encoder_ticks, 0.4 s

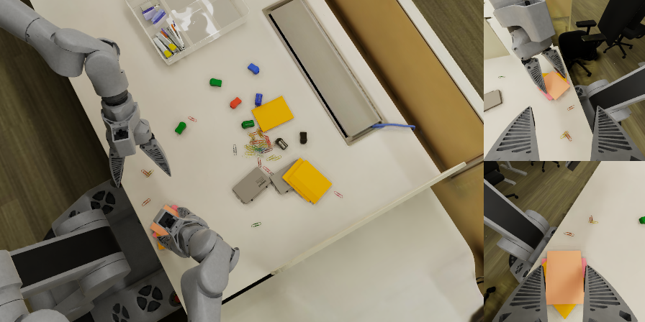R joints 10 -74 -89 -134 13 -23 59, 272 -82 37, -22 42 -88, 88 47 0, 80. L joints 15 75 46 -145 -28 40 -62, 272 43 134, -16 -55 -82, -96 28 0, 119. Camera 364 -300 1330, 12 21 -97, 88 -48 0
2164,1211,1035,527,2197,1792,2719,80,2221,2904,2576,403,1730,2499,1346,119

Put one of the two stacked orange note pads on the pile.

2174,1210,1040,517,2201,1784,2734,120,2221,2904,2576,403,1730,2499,1346,120
